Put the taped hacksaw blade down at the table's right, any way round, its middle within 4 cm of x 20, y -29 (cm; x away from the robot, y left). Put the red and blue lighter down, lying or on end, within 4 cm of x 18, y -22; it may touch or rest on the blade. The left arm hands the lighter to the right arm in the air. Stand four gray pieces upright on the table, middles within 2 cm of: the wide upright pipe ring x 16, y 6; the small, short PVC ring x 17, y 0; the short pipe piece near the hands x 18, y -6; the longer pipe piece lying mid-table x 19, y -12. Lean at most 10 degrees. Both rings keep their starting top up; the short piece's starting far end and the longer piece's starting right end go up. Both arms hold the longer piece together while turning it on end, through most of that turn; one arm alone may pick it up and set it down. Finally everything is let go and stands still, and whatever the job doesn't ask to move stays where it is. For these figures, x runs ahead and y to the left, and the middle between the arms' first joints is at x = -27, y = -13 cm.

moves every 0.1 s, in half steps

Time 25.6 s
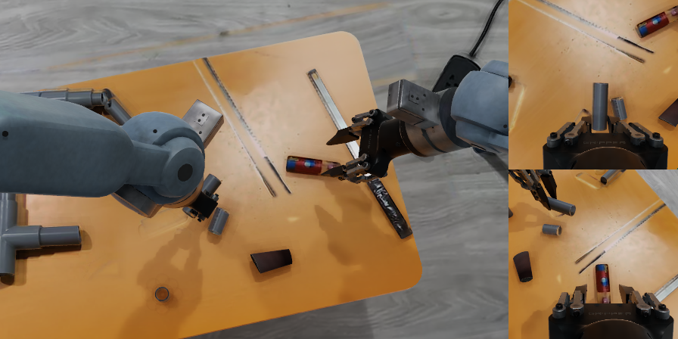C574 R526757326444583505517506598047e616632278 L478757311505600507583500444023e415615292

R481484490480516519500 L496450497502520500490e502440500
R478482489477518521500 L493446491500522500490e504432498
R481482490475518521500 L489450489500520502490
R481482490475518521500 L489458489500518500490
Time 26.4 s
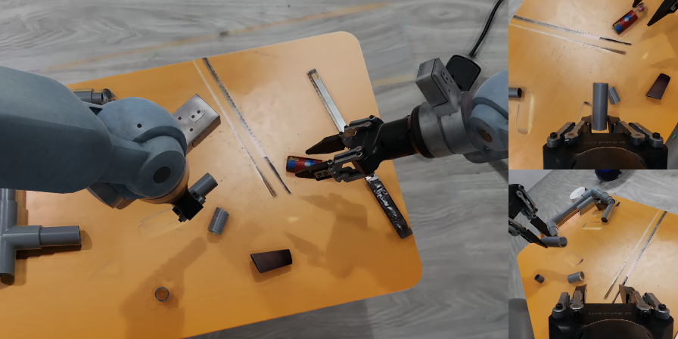C574 R515747322419559496533550580047e617640274 L476743308507600507570500428023e417596291

R476490485475520521500 L496502499
R476490485475518521500
R476490483473518522500 Le525484507
R474490485473518522500 Le529480506
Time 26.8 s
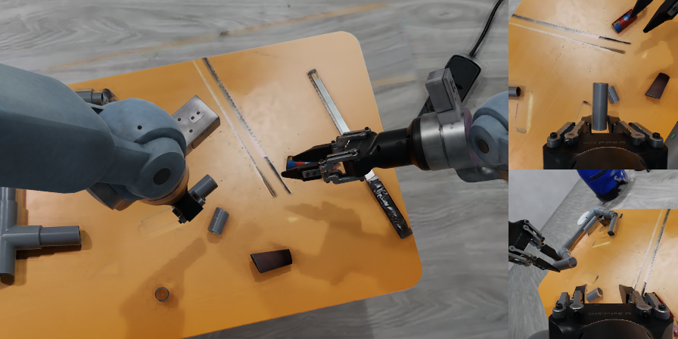C574 R510744319410545498533569564047e617646271 L476743308507600506570500428023e419595292

R474492483475518521500 L496500502
R474492483475518521500 L496500501
R471492482473518522500
R471494482473518522500
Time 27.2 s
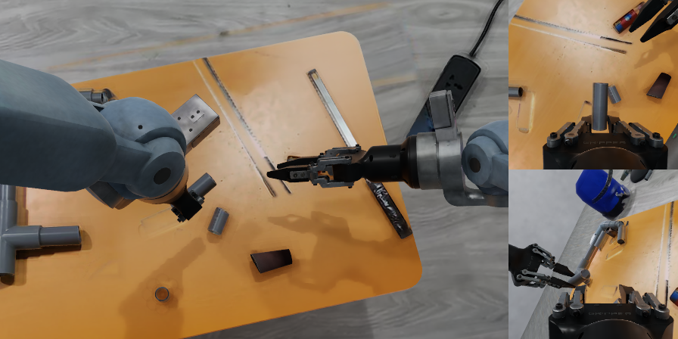C574 R505741317405530504528585545047e616652268 L476743308506600507570500428023e421593292

R471498482475518521500e492544473
R471502482475518521500e490548471 Le512492502
R469504482473518524500 Le514492502
R469506480473518524500
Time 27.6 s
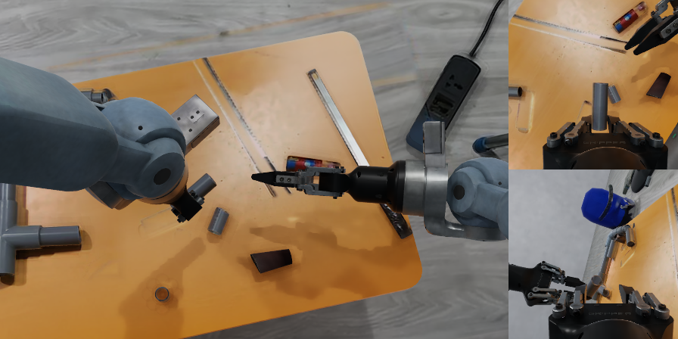C574 R499740315402515513518595525047e614660263 L476743308507600506570500428023e422592292

R482508486483510512500
R484506486485508510500
R481500494484512514500
R477506481484510514500
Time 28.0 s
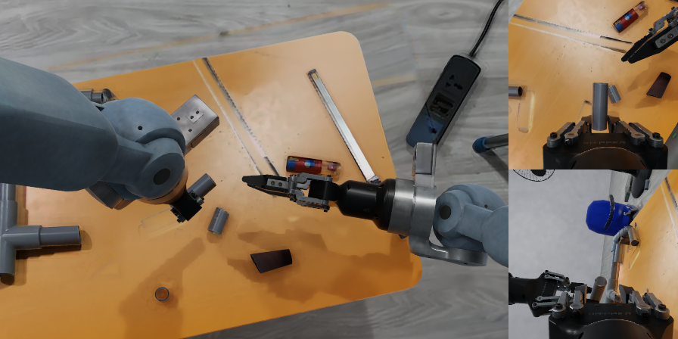C574 R496740313402508520510599512047e612665260 L476743308507600506570500428023e422592292

R488506487491504507500
R491504493493504507500
R487502496489508509500
R482506486487508510500
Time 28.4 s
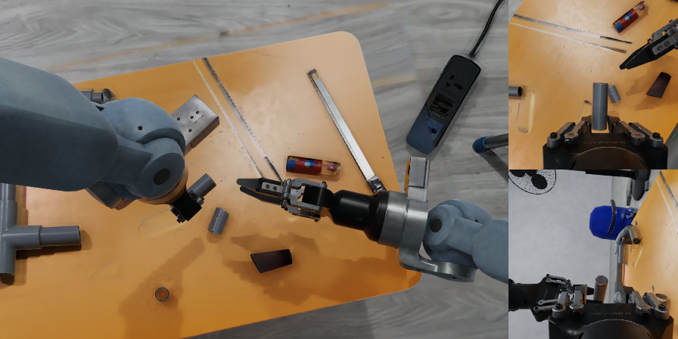C574 R494740313403503524505600505047e611668258 L476743308507600506570500428023e422592292

R489504489491506507500
R489500491493504507500
R491500493493504507500
R491502493
